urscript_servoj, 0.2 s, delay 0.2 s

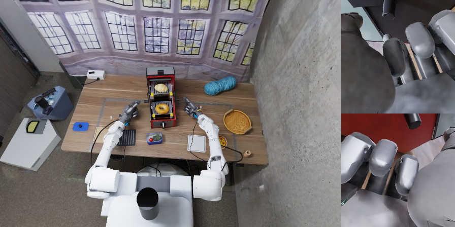R joints -35 -22 -14 -70 66 -30 0, 711 -140 120, 53 80 26, -38 -5 92, 54, tips -50 -134 238, -49 -201 239, -15 -137 142, 7 -135 145, 23 -142 130. L joints 51 26 12 -81 -52 8 -3, 654 189 134, 50 -82 28, 66 15 -74, 40, tips -39 139 232, -38 189 233, -12 139 145, 10 140 147, 28 145 133. Camera -161 -49 1350, 52 0 -86, 4 -100 2
servoj([-0.6154, -0.3893, -0.2461, -1.2254, 1.1542, -0.5165, -0.0045]) # right
rq_move(110) # right
set_thumb([-0.050, -0.134, 0.238]) # right
set_index([-0.049, -0.201, 0.239]) # right
set_middle([-0.015, -0.137, 0.142]) # right
set_ring([0.007, -0.135, 0.145]) # right
set_little([0.023, -0.142, 0.130]) # right
servoj([0.8826, 0.4561, 0.2098, -1.4175, -0.9127, 0.1412, -0.0608]) # left
rq_move(147) # left
set_thumb([-0.039, 0.139, 0.232]) # left
set_index([-0.038, 0.189, 0.233]) # left
set_middle([-0.012, 0.139, 0.145]) # left
set_ring([0.010, 0.140, 0.147]) # left
set_little([0.028, 0.145, 0.133]) # left

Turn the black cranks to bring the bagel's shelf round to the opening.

servoj([-0.6357, -0.3505, -0.2552, -1.2742, 1.1530, -0.5067, -0.0747]) # right
rq_move(112) # right
servoj([0.8899, 0.3737, 0.1368, -1.5381, -1.1076, 0.3733, 0.2313]) # left
rq_move(121) # left
set_thumb([-0.040, 0.137, 0.232]) # left
set_index([-0.039, 0.193, 0.233]) # left
